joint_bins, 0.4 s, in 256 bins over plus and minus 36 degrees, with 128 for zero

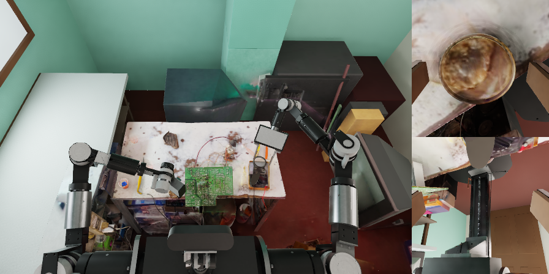R joints 9 75 -18 -41 140 113 54, 490 -308 171, -60 27 -75, -41 -91 -1, 74. L joints -17 86 18 -107 -102 69 -60, 383 138 17, 0 0 -100, -61 -79 0, 68. Camera -83 3 1212, 56 -3 -83, -1 -100 2

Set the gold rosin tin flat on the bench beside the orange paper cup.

128 128 128 128 128 128 128 255 129 128 129 128 129 127 128 108
